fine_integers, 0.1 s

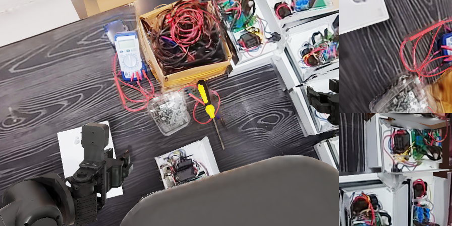R 297 -369 221, 66 2 -75, 4 -100 0, 49. L 279 132 115, 42 -29 -86, -38 -92 12, 35. Camera 158 30 939, 23 -6 -97, -25 -97 0
29696,-36897,22070,-29269,-599,-11081,4918,27920,13245,11497,27919,-5032,7097,3462

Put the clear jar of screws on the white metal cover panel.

29704,-36888,22074,-29265,-603,-11080,5044,29034,11027,11182,28561,-3816,7049,5225
